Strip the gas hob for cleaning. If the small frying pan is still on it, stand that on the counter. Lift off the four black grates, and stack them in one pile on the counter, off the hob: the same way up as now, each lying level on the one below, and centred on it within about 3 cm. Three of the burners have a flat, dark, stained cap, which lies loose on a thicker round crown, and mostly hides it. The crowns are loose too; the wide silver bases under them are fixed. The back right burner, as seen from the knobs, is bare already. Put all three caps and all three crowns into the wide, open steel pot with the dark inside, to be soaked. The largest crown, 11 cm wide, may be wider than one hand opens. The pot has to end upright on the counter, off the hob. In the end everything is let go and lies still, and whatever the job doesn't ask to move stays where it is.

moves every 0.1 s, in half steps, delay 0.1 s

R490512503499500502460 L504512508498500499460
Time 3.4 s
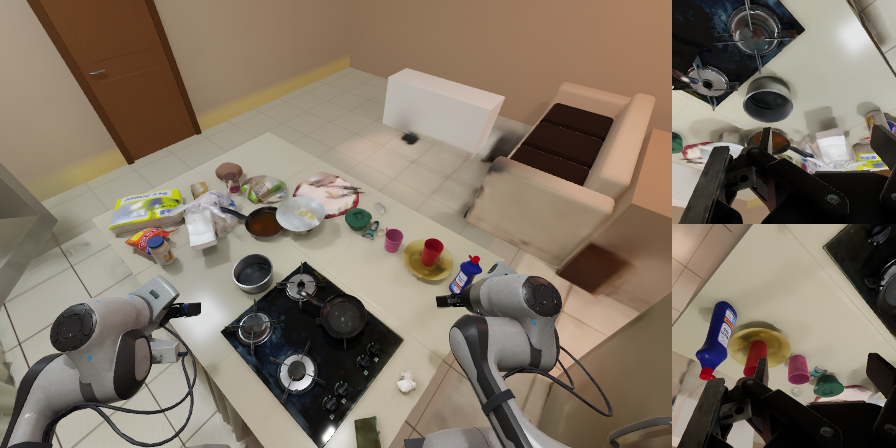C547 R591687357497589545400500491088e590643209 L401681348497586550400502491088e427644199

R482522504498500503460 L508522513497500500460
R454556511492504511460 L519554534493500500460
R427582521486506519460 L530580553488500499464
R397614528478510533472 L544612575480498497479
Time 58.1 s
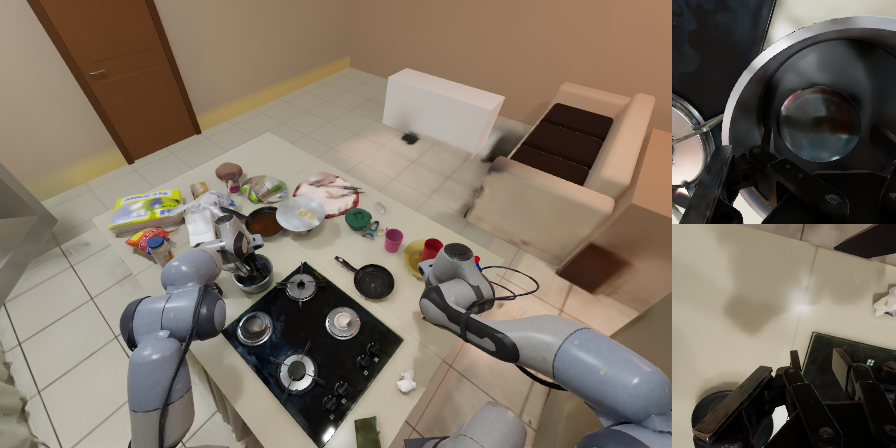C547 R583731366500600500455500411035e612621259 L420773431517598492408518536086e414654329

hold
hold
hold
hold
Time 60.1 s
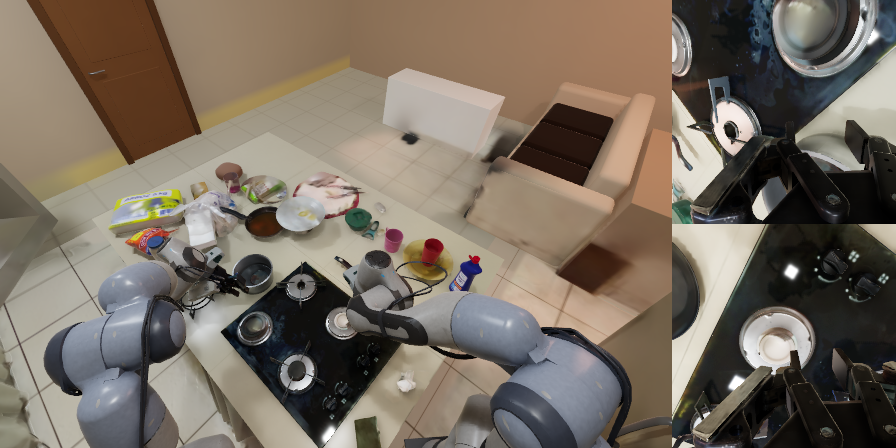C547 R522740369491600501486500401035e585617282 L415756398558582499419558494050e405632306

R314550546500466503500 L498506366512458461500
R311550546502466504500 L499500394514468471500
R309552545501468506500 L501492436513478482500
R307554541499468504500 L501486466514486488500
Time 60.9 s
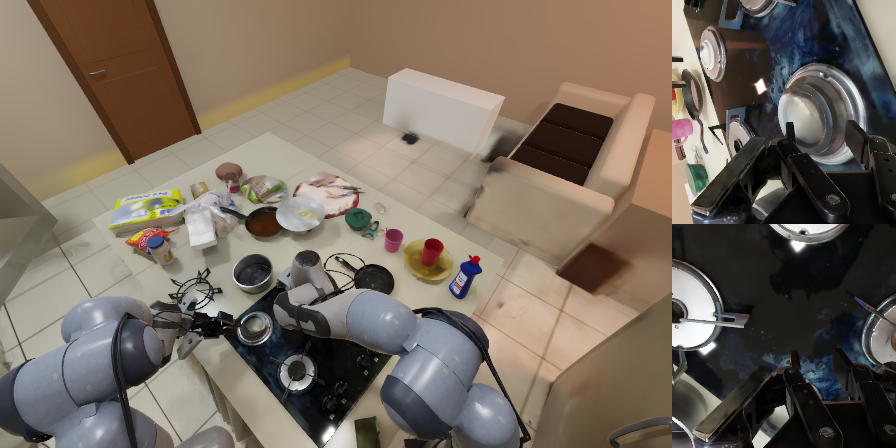C547 R470749375485599500519503402035e547630295 L415761369573566517437574477050e403624292

R356548529493484502500 L493480522511496496500
R374544525493486502500 L493480522511496496500
R406538519493490502500 L493482520511496496500
R429532512493494502500 L495486514508498496500
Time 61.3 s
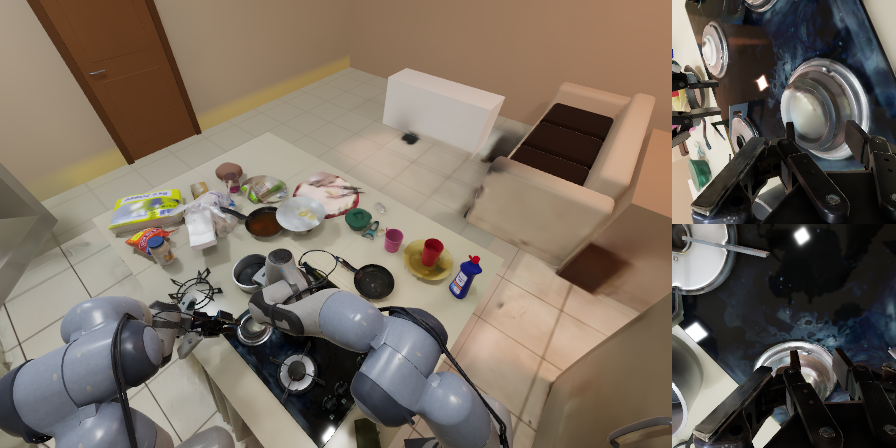C547 R453753378485599499526503404035e536640300 L414761370573566519438575478050e403624292

R452526507493496502500 L496490509
R467522500493498502500 L498496506
R477518498493498502500 L499500504
R482518494493500502500
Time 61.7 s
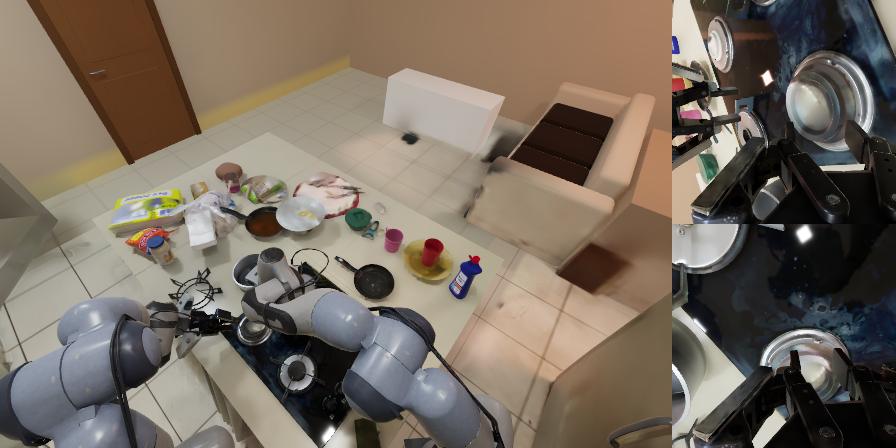C547 R446755381485599498529503404035e532645303 L414759371574564522439577480050e403624291

R483520492493500502500
R483520492493500502500
R484520495494498501500
R488516499
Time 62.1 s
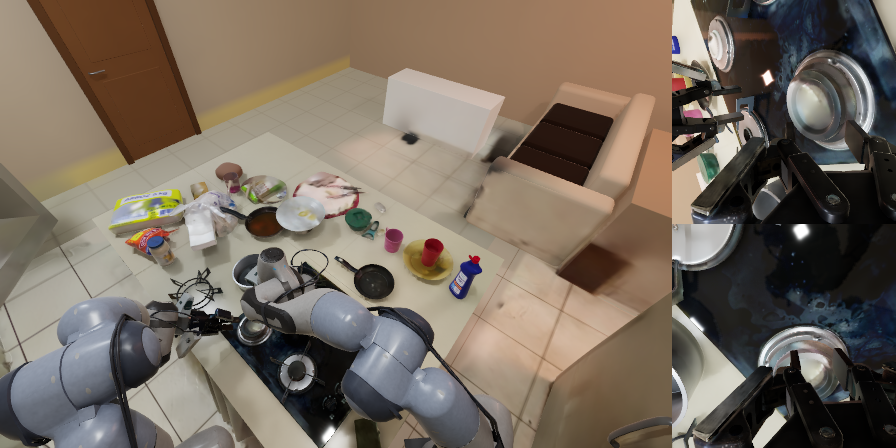C547 R445755380484599496528501404035e532646303 L414758371574564522439577480050e403624291

R492510501
R498502503
R502496501
R504494501
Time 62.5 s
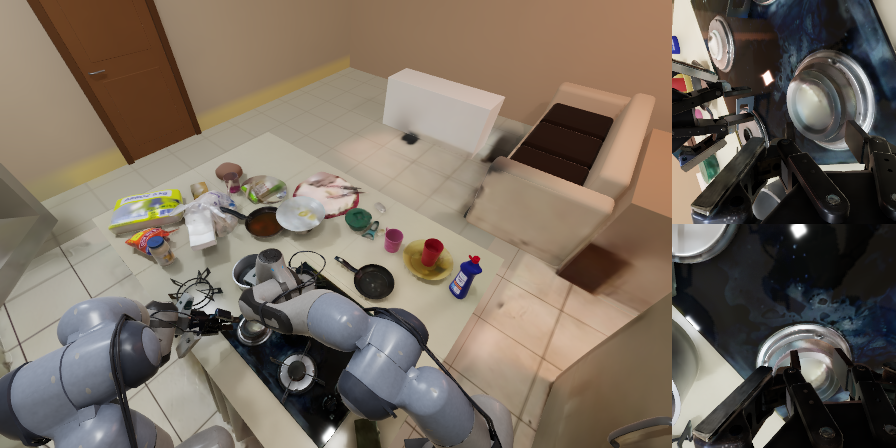C547 R443758380484599495529500404035e530648304 L414758371574564522439577480050e403624291

R506494499
R506496499
R505496496
R505496496
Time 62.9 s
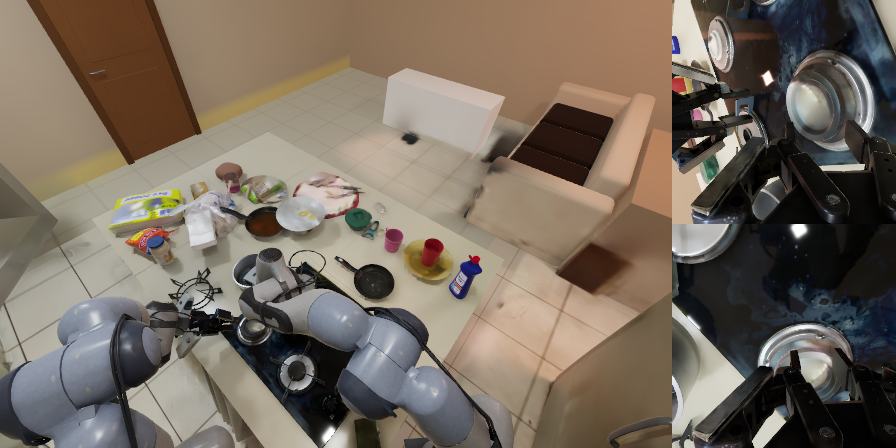C547 R443757380484599495529500404035e530648304 L414759371574564522439577480050e403624291

R505496496
R505496496
R505496496
R505496496
R505510496 L501510498
R504526495 L501522498
R504556495 L502540501
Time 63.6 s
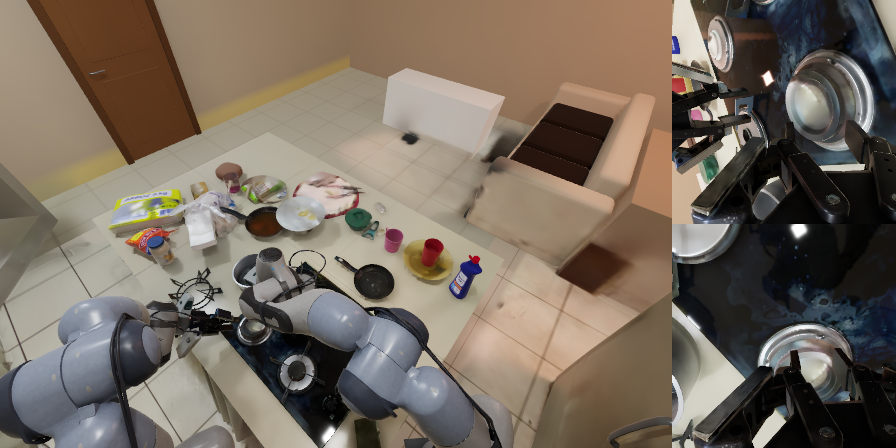C547 R443757380484599495529500404035e530648304 L414759371574564522440577480050e403624292

R501582498 L500556500
R495588504 L498558503
R488588509 L498552503
R484572511 L498540506
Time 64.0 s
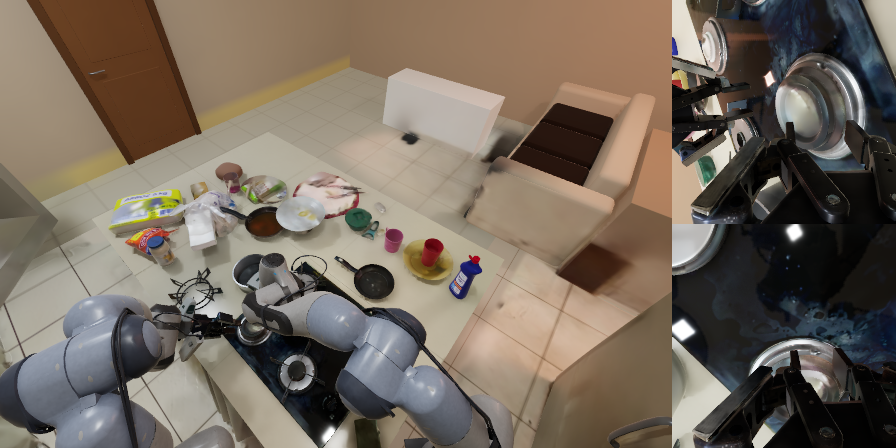C547 R446765378485599494530498404035e529650305 L414765371575563522440578480050e400627295

R484556511504500505500 L498532506
R483534512504500505500 L498526506
R483522512504502505500 L498522503
R474514508504502505500 L498516503
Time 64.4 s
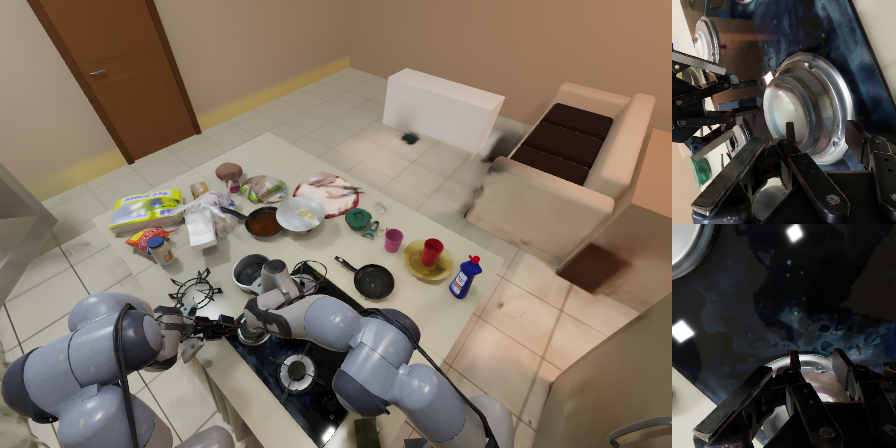C547 R446772378486599494530498405035e528653306 L414770371575562522441578480050e398629299

R464514505504502505500 L499512502
R453514502 L500508503
R444514501 L500508503
R442516501 L499506502
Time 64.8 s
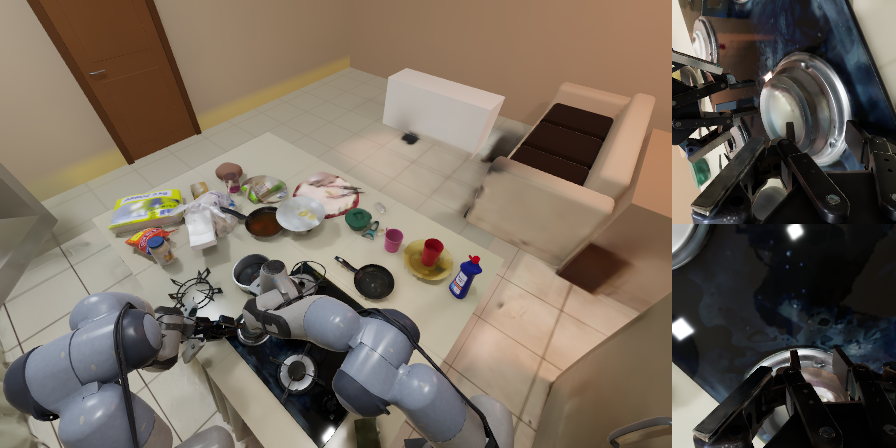C547 R444771378485599494530498405035e528653306 L414771371575562522441578480050e398630300

R440520500 L499506502
R444522501 L502506501
R452522501 L502504501
R457522500 L503502500
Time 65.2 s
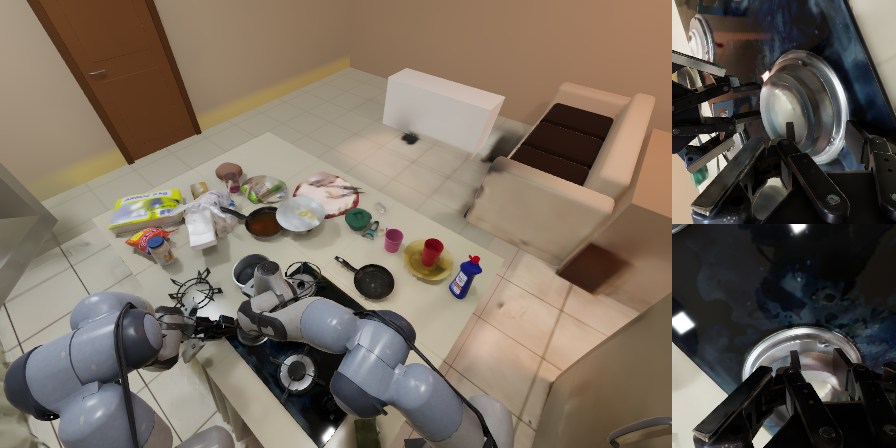C547 R438771376483598494531500405035e526655306 L413771372574563522440577480050e398630300

R462520501
R469518502
R476518502
R480518503 L501492498
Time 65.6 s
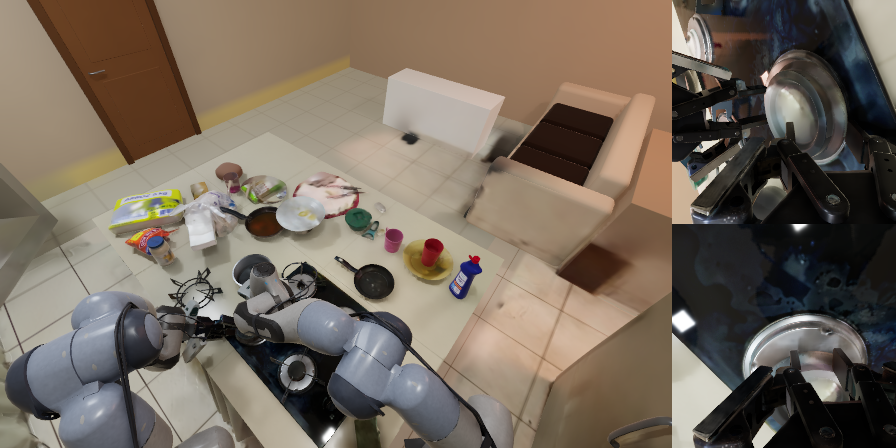C547 R435771376482598494531500405035e525657306 L414771372574564522439577480050e398630300

R485518504 L504482498
R485518504 L506472499
R485518504 L510462500
R485518504 L514452501
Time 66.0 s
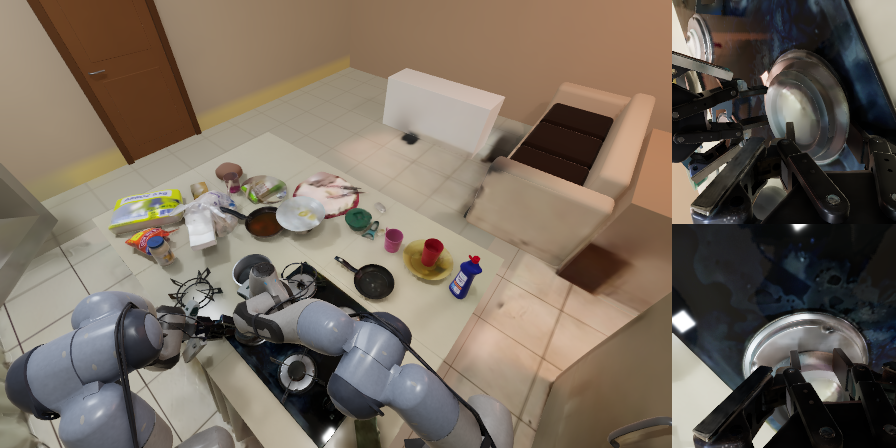C547 R435771376482598494530500405035e524658306 L414771372574564522439577480050e398630300

R486516505 L522444501
R496510505 L528442499
R508502506 L534444495
R533482512 L528454489
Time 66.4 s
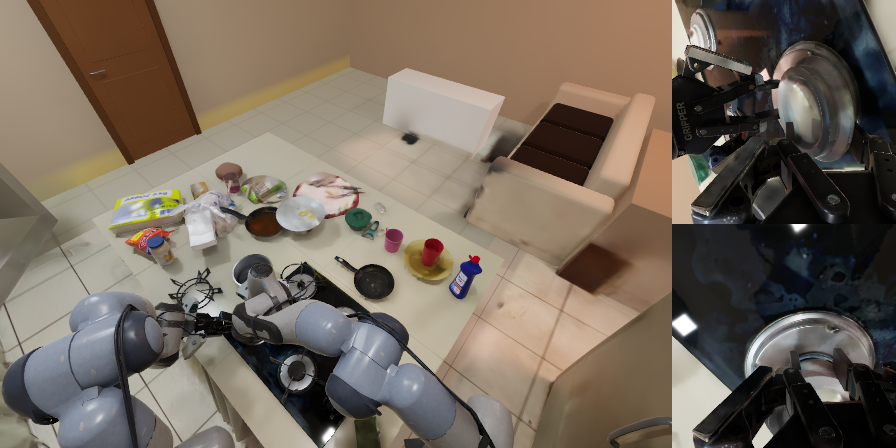C547 R434773376483598495529500404035e524659307 L414767374573565523438576481050e400628298

R557462520 L520466487
R566434522 L514472485497500498460
R571412518 L511478486495500496460
R565402506 L510478487495500496460
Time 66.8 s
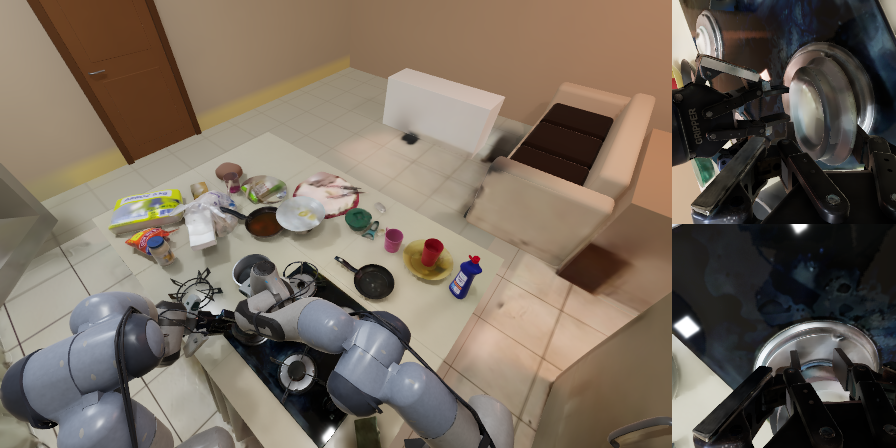C547 R436771380483598496527500404035e525658307 L416765374573565522438576481042e402627296

R561402495 L510478487495500496466
R553422490498494499500 L505484486496500499475
R548444489500494497500 L498498486498498503479
R543466490500494497500 L496502489498500503479
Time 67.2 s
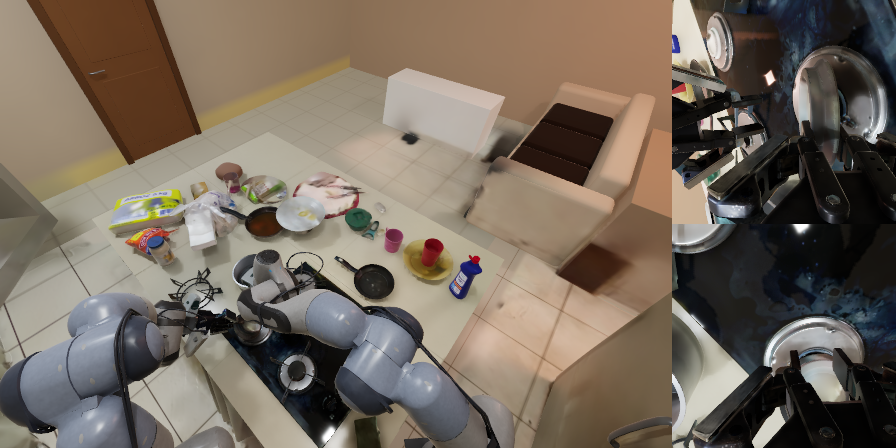C547 R440759381482598496527501404035e529651306 L418762373574563522440578480021e402626295

R539482492 L496500495499500502479
R536488492
R535488494
R532486494
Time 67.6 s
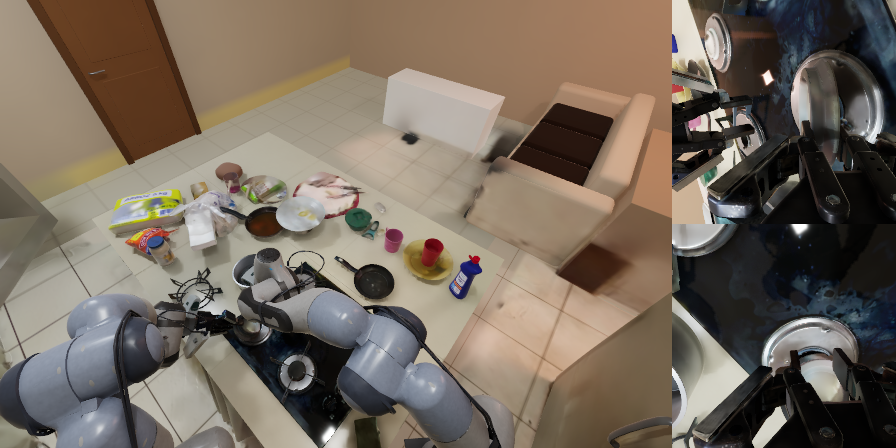C547 R441758381483598495527500404035e530650306 L417762373574564522440577479021e403625294

R532484494
R530484493
R526490492
R518496493
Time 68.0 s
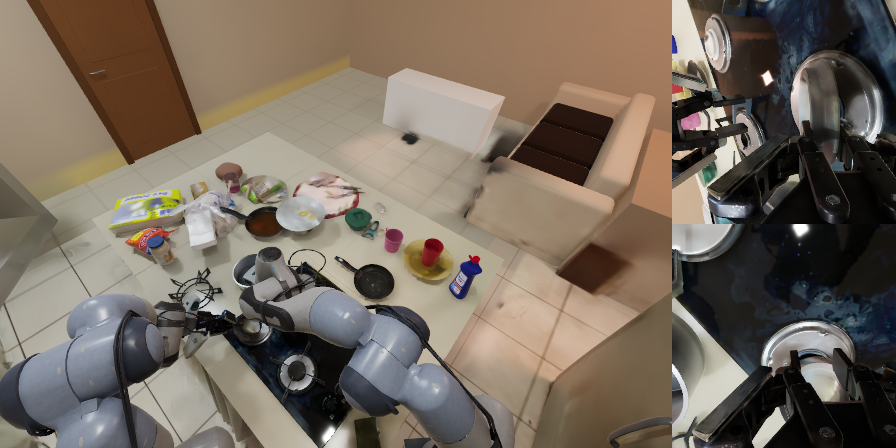C547 R443756381483598496529501404035e531648305 L417762373574564522439577480021e403625294

R509502494
R501506498
R496508502
R493506502
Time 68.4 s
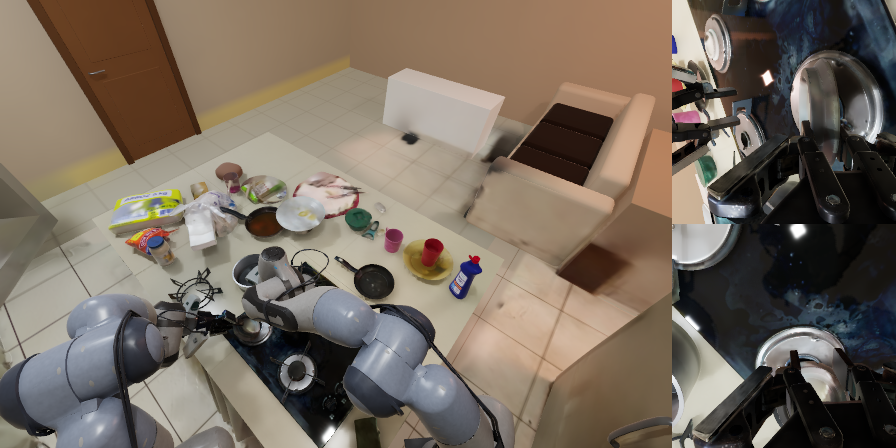C547 R445755380484599495529500404035e533646304 L417762373574564522439577480021e403625294

R492504504
R492504504
R492504504
R492504504
R492504504
R492504504
R494504505
R494502505
R494502505
R495502506
R498502503
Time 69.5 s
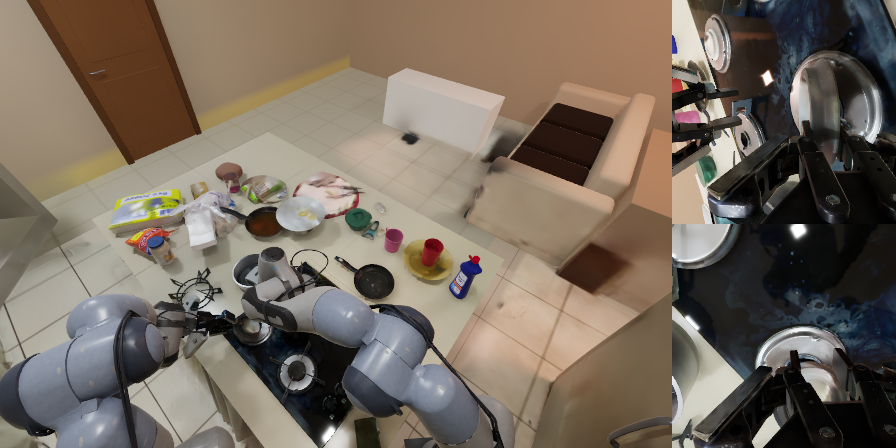C547 R445756380484599495530500405035e533646305 L417762372574564522439577480021e403625294

hold
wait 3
R510488503 L497492500
R521480506 L496484499
R552456514 L488460499
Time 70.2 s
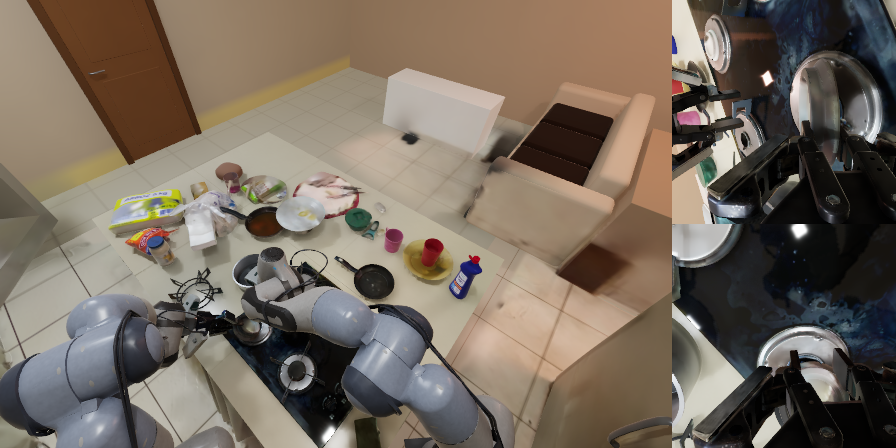C547 R445756380484599495530501404035e533646305 L417762372574564522439577480021e403625293

R584432518 L484436498
R630416510498506499540 L476390499500492503490
R669410494497510498540 L468352503501484506490
R697426467495516496540 L474346538499472512490
